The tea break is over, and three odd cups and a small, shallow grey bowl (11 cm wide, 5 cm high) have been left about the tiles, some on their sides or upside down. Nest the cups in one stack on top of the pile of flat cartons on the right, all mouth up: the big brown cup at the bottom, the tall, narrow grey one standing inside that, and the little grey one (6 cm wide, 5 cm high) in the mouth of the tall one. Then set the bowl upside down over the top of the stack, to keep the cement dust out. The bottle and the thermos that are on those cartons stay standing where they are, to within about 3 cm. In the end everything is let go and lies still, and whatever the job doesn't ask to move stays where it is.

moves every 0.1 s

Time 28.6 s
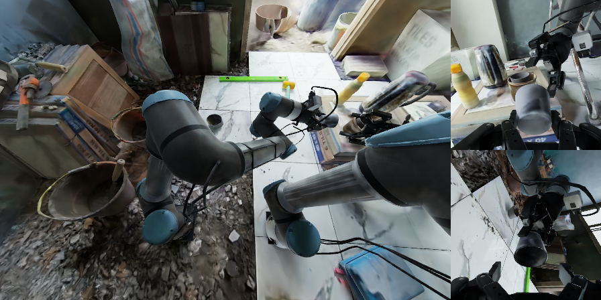C566 R626616335423529556491407537088 L615621339593538497491516402054

R465510523
R473508517
R483505511500500500460
R490503506500500500460
R495502503500500500460
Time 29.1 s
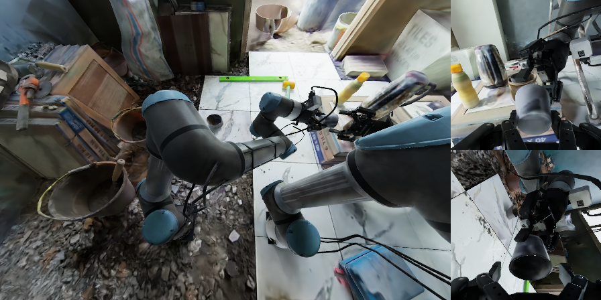C566 R619618340422529556492407536081 L615621339593538497491516402054

R497501501
R498500501500500500460
R499500500500499500460
R499500500500499500460 L500500500500500500516
R499500500500499500460 L500500500500500500516
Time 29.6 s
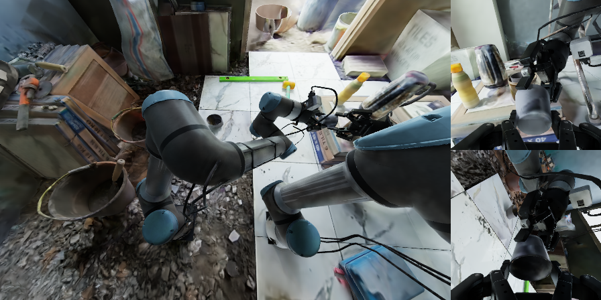C566 R619618341422529556491407536065 L615621339592538497491516402054

L499500500500500500516
L499499500500500500516
R504499501500499499490 L493497500500500500514
R510498501500499497490 L488495500
R525494503501498489490 L473490501499499502500
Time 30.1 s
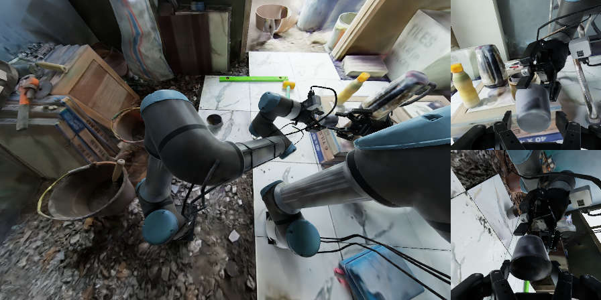C566 R619618341422530555490407536065 L614620339593538497491515402069

R538490505502496482490 L459486501498498503500
R553484506503494470490 L439490507493493513500
R564480508504491461490 L423496512488488521500
R569477508504490454490 L410509520483483530462
R571475509505489449490 L402520526479479537462
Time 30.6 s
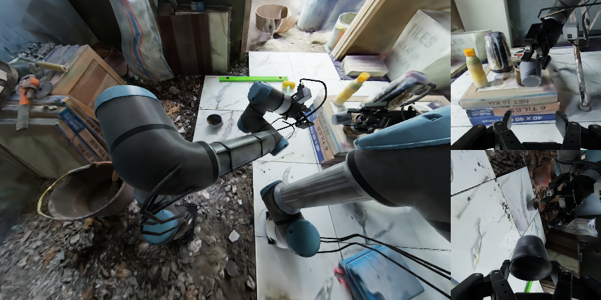C566 R635614342431551551459414532065 L596619343586552501498506400069

R570474509505488446490 L399531530477476541463
R569475509506488445490 L398539533475475544490
R566477509506488444490 L399545535475475544475
R564479508506488444490 L400547536475475544490
R559484508506488445490 L402549537476475543500
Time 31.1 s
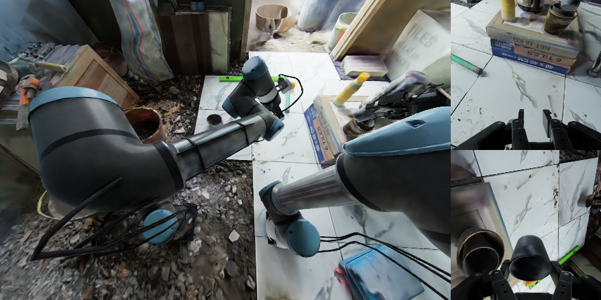C566 R653608344459578548419445521065 L569629353558582503522488403031

R554490507506488446490 L403550537477476543500
R543499505505489453490 L404553538477476542500
R534507504504491459490 L405554538477477541500
R522512503503494471490 L406554538478478539500
R513515502502496481490 L407554538479479538500
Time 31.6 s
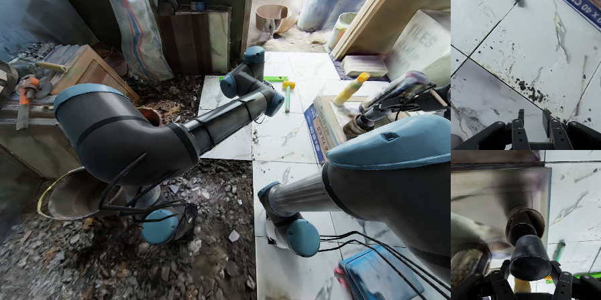C566 R667608346496587549401490509065 L541645365518598491552483416031

R507512501501498489490 L407554538480480536500
R503509500500499494490 L407554539481481534500
R501505500 L409552538483482531500
R500503500 L410550537484484528500
L419544533487487523500
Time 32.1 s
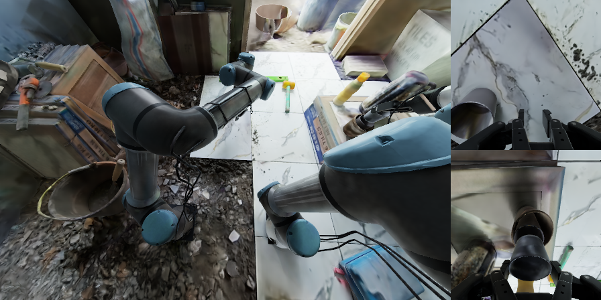C566 R668611346503587549400500508065 L514661377487595472573490432031

L428539529489490519500
L444530522493493513500
L457523517495495509500
L472515511497497506500
L483509506498498503500
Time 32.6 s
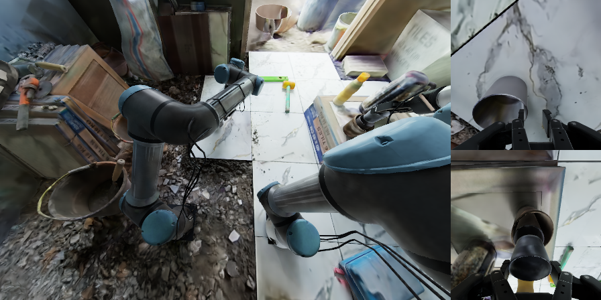C566 R668611346504587549400500508065 L495670385474589462579497439031

L491505503
L496503501
L498502501
hold
hold
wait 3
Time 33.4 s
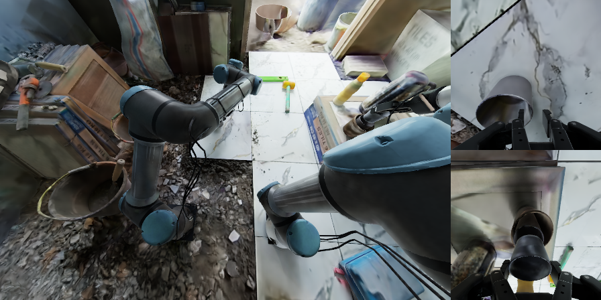C566 R668611346504587549400500508065 L494671385474588461580497440031

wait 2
R501503500500498500490 L498503498
R502507500500496500490 L496506496
R502512500500496500490 L495509494500501501500
R502517499500496500490 L494510494
R501519499 L494510494
R501520499 L495511494501502501500
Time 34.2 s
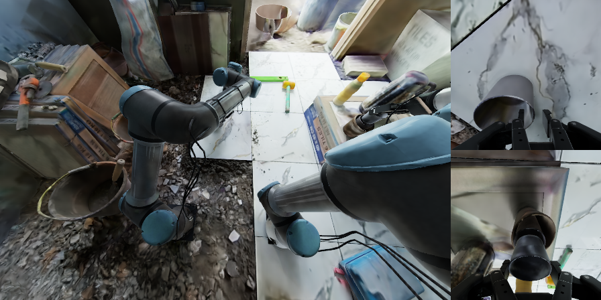C566 R669614346502587550400500504065 L492675384473588461580498440031

R501518500 L495511494
R500516500 L496511494
R500513500 L497512493
R500510500 L497513493
R500508500 L497513493
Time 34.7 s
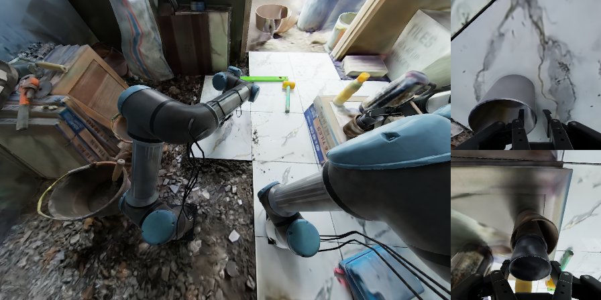C566 R669617346502587550400500504065 L490679382472588462579499439031

R500506500 L497513493
R500505499 L498508495500500500469
R500505499 L499504497500500500469
R500505499 L500501498500500500469
R500505499
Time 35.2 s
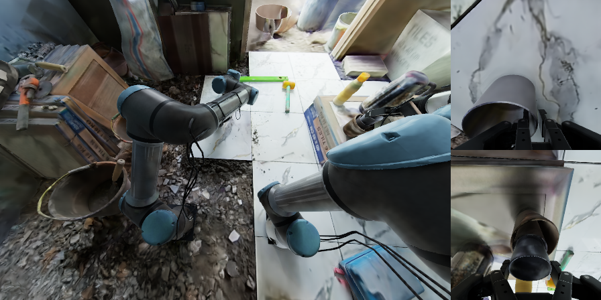C566 R669617346502587550400501503065 L490681381472588462579499439018

R500505499 L500499499500500500482
R500505499 L501499499500500500493
R500505499 L501499499500500500493
R500505499 L501499499500500500493
R500505499
R500505499
R500505499
R500505499
R500505499
R500505499
R499504499500500501516 L499495501
R499504499500500501516 L499489501
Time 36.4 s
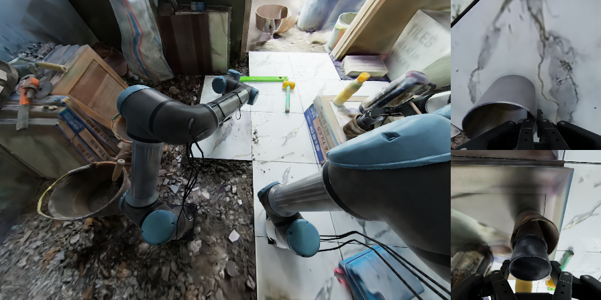C566 R669617346502587550400501503065 L490681381472588462579499439007

R499503498500500501516 L501474500502500497493
R499502498499500501516 L503460500503500495493
R500497495499500501514 L515448497508500485493
R500490492 L527440493512500477493
R498475485498502504500 L546440488517502466493
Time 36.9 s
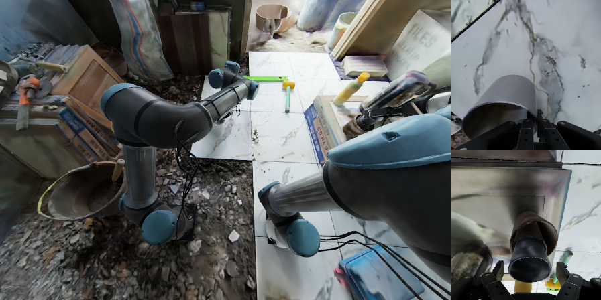C566 R669617345501587550400499504081 L493669380481592467579494438007

R495461478496504508500 L562441484520504459493
R483458478492508517500 L575446480522507453493
R472458480488512525500 L585451477523509450493
R456470489484516535508 L592455474523513449493
R443481497480520542508 L596458472523515449493
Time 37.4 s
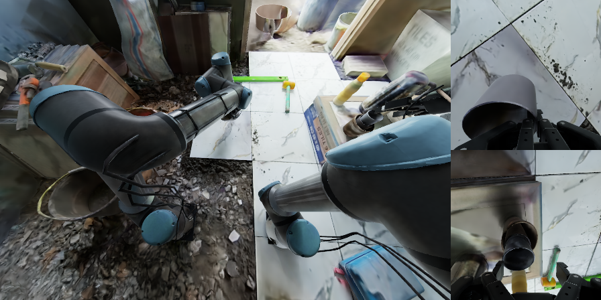C566 R664607340491589544402484511081 L513655375521597485568475432007

R431496508478522548508 L599460470523517450493
R423506516476523550508 L600462468522519451493
R416515523476524552500 L601463467522521453493
R411521528475524553500 L601464466521522455493
R406525532475524552500 L600466466521523458493
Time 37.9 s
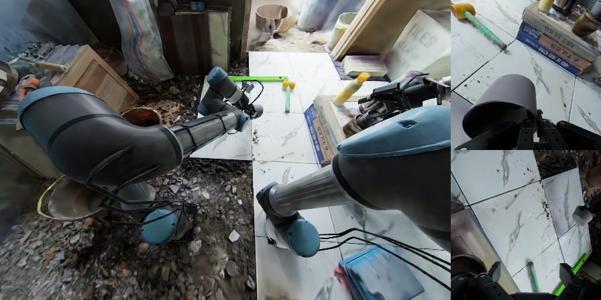C566 R642607344454583531427445540088 L543643366565576497537464414007

R402528535476523551500 L600468466520523460493
R408525532479520544500 L597468466518522464493
R415523529482517537500 L594469467517520468493
R433517522486512527500 L584470471514517474493
R449512516490508519500 L574473474511514480493
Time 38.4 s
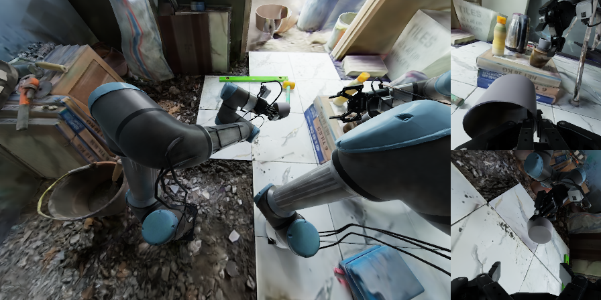C566 R614615355425560529471431566088 L575632356589544490502475403007

R467508509494505512500 L556479480508510486493
R480505505497503507500 L542484485506507490493
R489503502498501504500 L527491491504504494493
R494502501 L516495495502502497493
R496501500 L509499498
